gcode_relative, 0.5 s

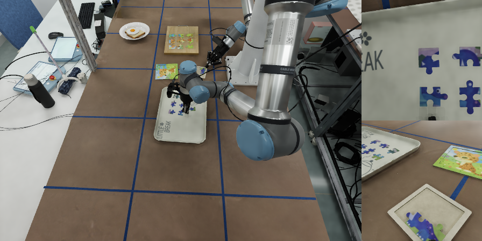R 247 -23 18, 64 42 -64, 55 -84 0, 0. L 374 362 25, 1 0 -100, -20 -98 0, 0. Camera 375 1115 984, 3 -59 -81, -100 -3 -1

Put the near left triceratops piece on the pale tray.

T1 G91 G1 X0.0 Y0.0 Z0.0 A0.0 B0.0 C0.0 S0.2
T2 G91 G1 X-10.2 Y-7.5 Z8.8 A-0.1 B0.0 C2.9 S40.2
